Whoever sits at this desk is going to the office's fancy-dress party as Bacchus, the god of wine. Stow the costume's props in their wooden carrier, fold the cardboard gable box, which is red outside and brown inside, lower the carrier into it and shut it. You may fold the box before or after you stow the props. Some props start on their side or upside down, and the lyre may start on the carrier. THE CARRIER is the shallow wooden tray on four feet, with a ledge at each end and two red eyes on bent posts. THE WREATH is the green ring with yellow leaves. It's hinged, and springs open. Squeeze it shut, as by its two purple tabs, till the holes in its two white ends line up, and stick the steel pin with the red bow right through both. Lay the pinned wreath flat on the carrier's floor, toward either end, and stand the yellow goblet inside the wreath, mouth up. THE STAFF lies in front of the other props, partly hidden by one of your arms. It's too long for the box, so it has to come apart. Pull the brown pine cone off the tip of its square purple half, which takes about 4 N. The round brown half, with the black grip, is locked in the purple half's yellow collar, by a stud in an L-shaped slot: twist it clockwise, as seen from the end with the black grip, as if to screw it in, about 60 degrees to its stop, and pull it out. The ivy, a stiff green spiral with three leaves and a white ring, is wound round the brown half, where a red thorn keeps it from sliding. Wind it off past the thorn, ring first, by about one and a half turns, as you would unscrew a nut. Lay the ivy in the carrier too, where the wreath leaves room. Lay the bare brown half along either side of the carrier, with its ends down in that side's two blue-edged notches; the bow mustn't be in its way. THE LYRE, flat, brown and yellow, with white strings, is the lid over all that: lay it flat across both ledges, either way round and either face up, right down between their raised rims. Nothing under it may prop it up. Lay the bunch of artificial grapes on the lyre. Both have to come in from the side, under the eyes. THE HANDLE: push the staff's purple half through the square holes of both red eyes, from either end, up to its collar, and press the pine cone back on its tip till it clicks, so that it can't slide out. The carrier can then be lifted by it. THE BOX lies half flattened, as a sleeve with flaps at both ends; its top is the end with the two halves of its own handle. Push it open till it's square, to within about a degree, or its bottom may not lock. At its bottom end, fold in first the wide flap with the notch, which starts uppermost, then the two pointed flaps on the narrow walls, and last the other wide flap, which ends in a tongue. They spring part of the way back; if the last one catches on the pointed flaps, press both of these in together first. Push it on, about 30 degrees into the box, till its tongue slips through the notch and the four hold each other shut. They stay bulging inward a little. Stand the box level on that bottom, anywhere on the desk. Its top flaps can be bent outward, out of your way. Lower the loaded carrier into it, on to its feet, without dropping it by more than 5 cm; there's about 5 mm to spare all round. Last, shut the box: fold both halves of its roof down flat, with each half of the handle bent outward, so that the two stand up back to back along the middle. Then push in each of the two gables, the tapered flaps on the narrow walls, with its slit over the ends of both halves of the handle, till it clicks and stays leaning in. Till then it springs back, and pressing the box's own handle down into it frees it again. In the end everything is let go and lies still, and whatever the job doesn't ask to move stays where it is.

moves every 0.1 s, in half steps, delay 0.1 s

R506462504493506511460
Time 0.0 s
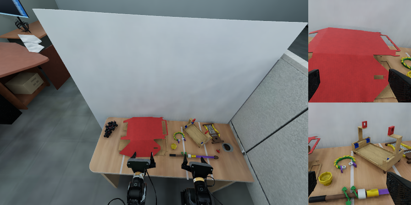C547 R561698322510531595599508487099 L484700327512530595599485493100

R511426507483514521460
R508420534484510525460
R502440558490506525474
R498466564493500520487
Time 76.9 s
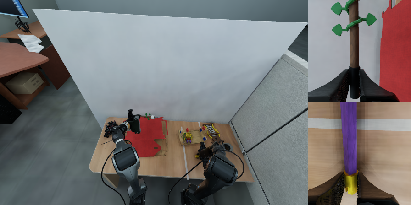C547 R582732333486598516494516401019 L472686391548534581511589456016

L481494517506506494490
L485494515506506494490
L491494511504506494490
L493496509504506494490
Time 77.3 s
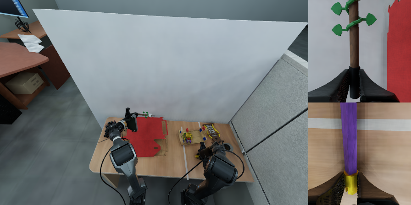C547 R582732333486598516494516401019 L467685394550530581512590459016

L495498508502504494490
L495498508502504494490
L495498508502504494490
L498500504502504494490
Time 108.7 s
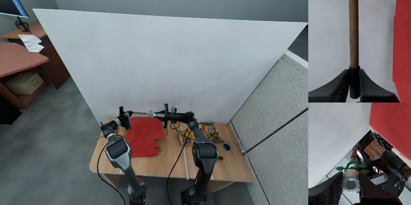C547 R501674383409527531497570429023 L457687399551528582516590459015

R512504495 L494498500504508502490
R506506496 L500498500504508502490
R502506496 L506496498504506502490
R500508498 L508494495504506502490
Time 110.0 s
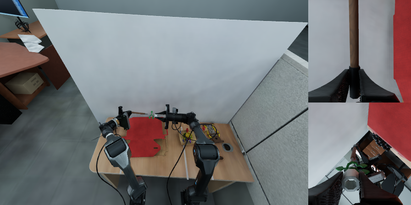C547 R503674382409528531496569428023 L456686400553527580514591460015

hold
hold
hold
R516506501507502487490
R532514502514504473490
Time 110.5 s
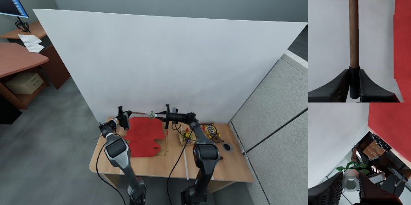C547 R503674382410529532497570429023 L456686400553527580514591460015

R544520503522506462490
R554522504523508458490
R561524506521508458490
R563524506521508456490
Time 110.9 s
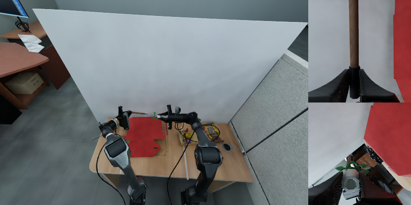C547 R510677382419543538512577437023 L456686400553527580514591460015

R567524506521508456490
R569522507521508456490
R573522507521510456490
R575520507519510457490
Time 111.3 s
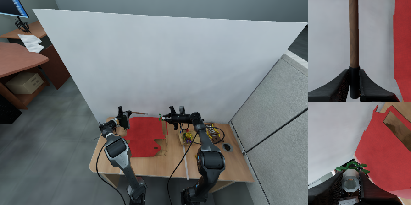C547 R520680382432556546529579446023 L456686400553527580514591460015

R577520507519510455490
R578518505519510455490
R582516504519508455490
R584516504519508455490
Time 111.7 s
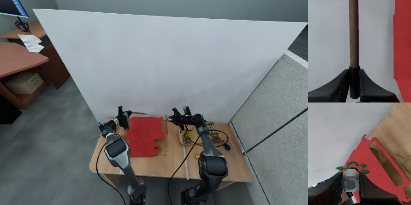C547 R532683382449566555546575452023 L456686400553527580514591460015

R584514502519508455490
R586514500519508455490
R586512498519508455490
R586510498517508453490
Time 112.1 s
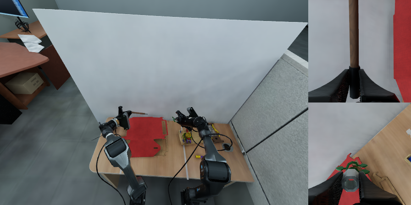C547 R545686381467571563562566458023 L456686400553527580514591460015

R586510496517506453490
R586510494517506453490
R584512490517504451490
R582510490517504451490
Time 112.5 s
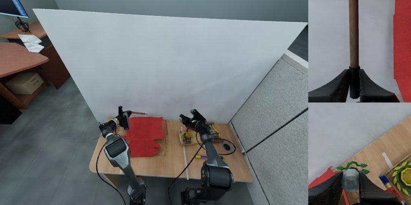C547 R557688379487571569576552461023 L456686400553527580514591460015

R577512489517502451490
R575516487517500451490
R569522485517498453490
R567528483517496453490
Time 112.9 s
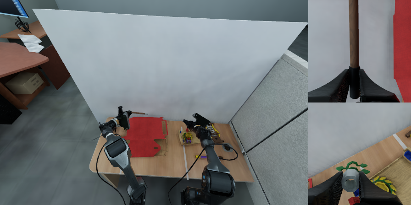C547 R568692375505567574587533465023 L456686400553527580514591460015

R559542480517492453490
R551552479517488455490
R535536486512490467490
R529540490512488475490
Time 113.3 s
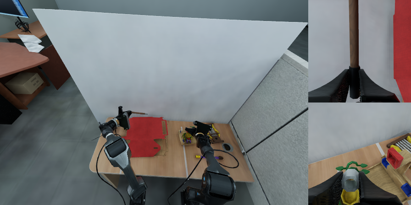C547 R576700370516560579595513471023 L456686400553527580514591460015

R526548492513486481490
R519556491513486485490
R513554491509486487490
R510532497507492491490
